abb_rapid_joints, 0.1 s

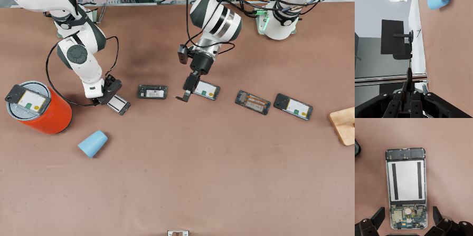R joints 8 15 17 -149 -14 163 -15, 382 -324 12, 1 0 -100, 80 -60 1, 89. L joints -42 15 -11 -131 143 131 -68, 490 43 229, 88 -42 -22, -21 8 -98, 10. Camera 856 27 1047, -33 -2 -94, 0 100 -2
T_ROB_R: MoveAbsJ [8.3,15.4,16.8,-149.2,-13.8,163.5,-14.6], vmax, fine, tool0;
T_ROB_R: g_MoveTo 88.8;
T_ROB_L: MoveAbsJ [-42.3,14.7,-10.9,-131.1,142.6,131.4,-67.8], vmax, fine, tool0;
T_ROB_L: g_MoveTo 9.8;

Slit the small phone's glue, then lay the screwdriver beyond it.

T_ROB_R: MoveAbsJ [7.7,11.8,21.6,-147.7,-9.7,157.2,-18.9], vmax, fine, tool0;
T_ROB_R: g_MoveTo 88.3;
T_ROB_L: g_MoveTo 0.0;
